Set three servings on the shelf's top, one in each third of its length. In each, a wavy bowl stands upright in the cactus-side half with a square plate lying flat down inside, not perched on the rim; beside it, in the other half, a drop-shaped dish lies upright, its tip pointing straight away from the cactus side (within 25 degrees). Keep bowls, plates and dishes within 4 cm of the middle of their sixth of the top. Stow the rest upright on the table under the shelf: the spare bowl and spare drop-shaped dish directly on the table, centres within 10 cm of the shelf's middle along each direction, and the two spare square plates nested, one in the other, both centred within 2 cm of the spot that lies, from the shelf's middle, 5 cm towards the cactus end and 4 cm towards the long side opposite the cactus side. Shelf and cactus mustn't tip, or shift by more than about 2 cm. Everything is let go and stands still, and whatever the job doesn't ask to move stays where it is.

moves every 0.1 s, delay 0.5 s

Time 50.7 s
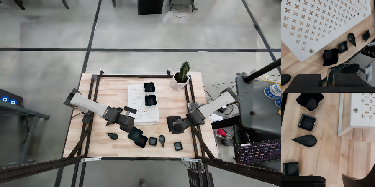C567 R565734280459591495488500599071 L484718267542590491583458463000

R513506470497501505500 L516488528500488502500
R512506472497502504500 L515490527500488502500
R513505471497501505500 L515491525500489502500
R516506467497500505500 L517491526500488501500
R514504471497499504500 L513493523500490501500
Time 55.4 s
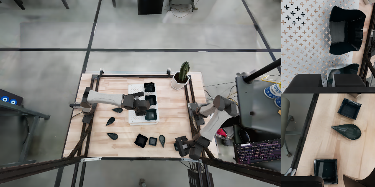C567 R577756247450586489479500598073 L511717296539591513591459507000

R497504501500501500500 L504504503500499499514
R498502501 L502503502500499499510
R499501500500501500478 L502502501500500500517
R498500500500501500478
R498499500500501500487 L492487500500500500506
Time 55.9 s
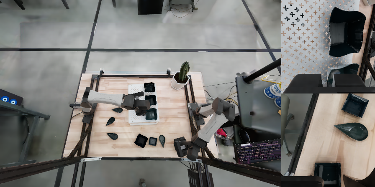C567 R576761246451587488478500597073 L512717297540591514591459508000

R498499500500501500493 L484474499
R499499500500501500493 L478464499
R500482502500500499493 L470455490502502501500
R502466504501499499490 L466446480504504500500
R497454511 L468458473506505501500
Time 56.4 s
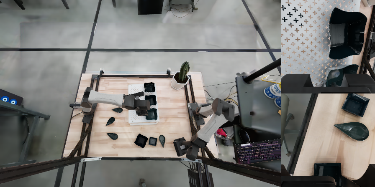C567 R576762246451587489478500597058 L513719298540590514590458509018

R492446517501499499490 L470478466507507504500
R491452520 L474494472506505506500
R491460528503500498490 L477502477507504507500
R493466533504499497504 L481506477508504506500
R491465536503499497500 L483509474509505505500
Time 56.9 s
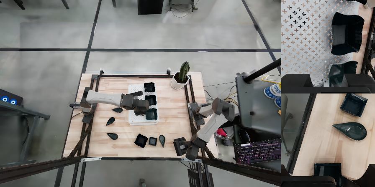C567 R576759247452587490478499598058 L509713296538591516591460507018

R494470525502498498490 L486507479506505505500
R494468524501498499490 L485511481507504505505
R494467526501498499490 L483515482508504506505
R491464532500499499504 L481521479509505507500
R493468525 L481518482507505507500
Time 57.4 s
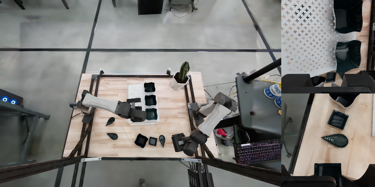C567 R569745254452588492482499598058 L502713284536591521593464497018

R494467524500498500490 L480520482508505508500
R496468525501498499490 L480519484509504507500
R493464530500499499490 L480520481510505506500
R495469525500499500504 L481515484508505506500
R495468524500499500500 L480516482508505505500
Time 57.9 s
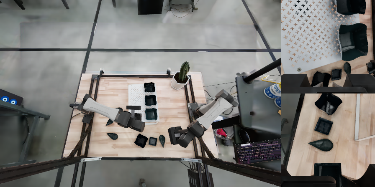C567 R563737265453588494486499599058 L500718275535590525594467488022

R495469525501498499490 L480518482509505505500
R493468528501499498490 L480520481510506505500
R488467532 L479523476510507504500
R488469530502499498504 L479522476510507504500
R488473528502499496500 L481521478509507502500
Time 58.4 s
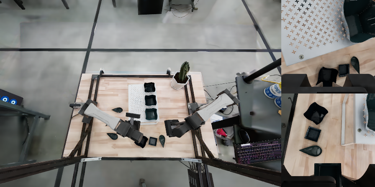C567 R557728275453588496489499599058 L496725266533589530594472480022

R485475526502499497490 L487520479508506501500
R484476525502499498490 L491520481507506500500
R484476522501499499490 L495518481505505499500
R485479518501499499504 L497517485504504498500
R487482514 L498516489503504499500
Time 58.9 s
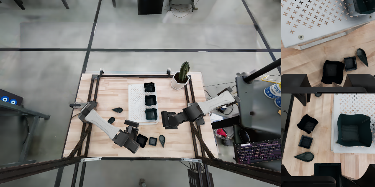C567 R549717286451587497493499600058 L491732257534587536592476470022

R491486511501499498490 L498515493503503499500
R495489509 L498514494503503500500
R501492506 L497509495502503500500
R502492504500498498504 L498508496502503500500
R502492503 L499507499
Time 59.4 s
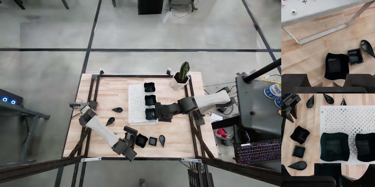C567 R538709296449586500497499600058 L488740251536584540590479462022

R500492503500499499490 L500508500
R499492504 L500508501
R499493504 L500508502501502501500
R499492504501499499504 L501508503
R501493503 L501507503
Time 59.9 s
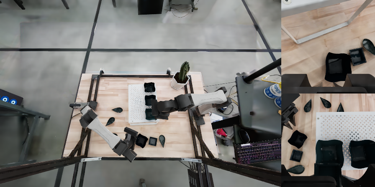C567 R533706299449586500498499600058 L489745251538583542590479462022

R504494501501499499490 L500505503501502502500
R506495501 L499503501501502502500
R506495501 L498502501502503502500
R506495501500499498504 L497502500502503502500
R506495501 L497502500502503502500
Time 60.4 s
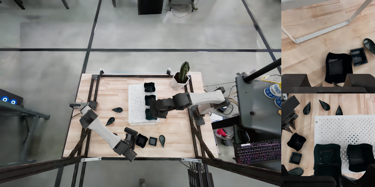C567 R530705300449586500498499600058 L489747251538583541590478462022

R505496500500499498490 L497502500501502502500
R504498500 L498501500
R503500499
R502501499500500499504
hold
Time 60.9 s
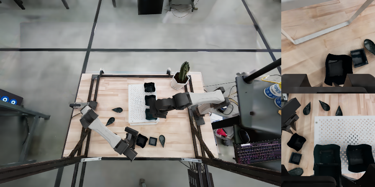C567 R530705301449586500498498600058 L490748251538583541590478461022

R499499499500500501490
hold
R489506499499500502490 L503508504502500500500
R478513498499500503504 L507516508503500500500
R471518498498500504500 L509520510504500499500
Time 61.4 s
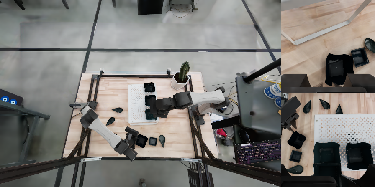C567 R531704301450587500497498600058 L490748252538583542589479460022

R466520498498500505490 L511519512504500498500
R469517499498500506490 L510511508503500498500
R473514499498499506490 L509503504501500497500
R481510500499499506504 L507499501500500496500
R486508500499500504500 L507497500500500496500
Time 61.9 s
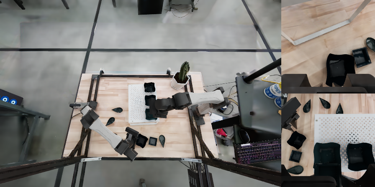C567 R530706301451587500497498600058 L490751252537583543589481459022

R491506500499500503490 L506497501500499497500
R492505500 L505497501
R493505501 L508500502499499497500
R493505501500500502504 L511504503498499496500
R494511501500500500500 L511506505498499496500
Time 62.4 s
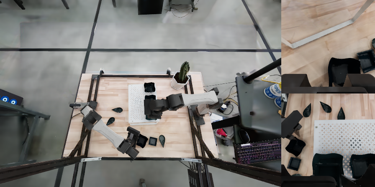C567 R522710300449586498497500600058 L491755254537582545589483458022

R495516500501500498490 L508508507
R497518500 L506505505
R499517500501500497490 L505503503
R500510500501500498504 L503501502500500499492
R499503500 L501500501500500500492
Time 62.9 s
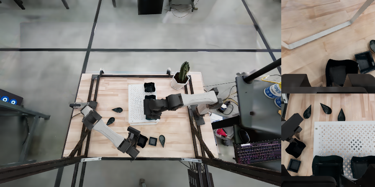C567 R521711300447585497497501600058 L493756255539581545589480459022

R499501501500500500514 L500499501500500500483
R499501501500500500508 L500499501500500500490
R500501500500500500505
R500500500500500500494
R504487501501500498500 L496479502
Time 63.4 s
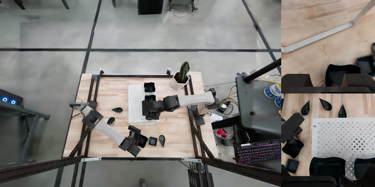C567 R520717300450587498497501600058 L495758257539580545589479460014

R509473501501499497500 L494459504
R519470496503495499500 L491445507501500502497
R531472490504492501500 L488434508
R540481488505490500500 L487434509
R542485487506488501500 L485435510
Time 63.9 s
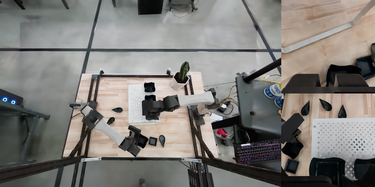C567 R520717300450587498497501600063 L495758257540580545589478460004

R537488488507488503500 L484436510
R532493490508488504500 L483435510499501499500
R521493494506492504500 L485447508
R515494494506491505496 L483447510498501497500
R514494493507490506500 L482446512497501496500
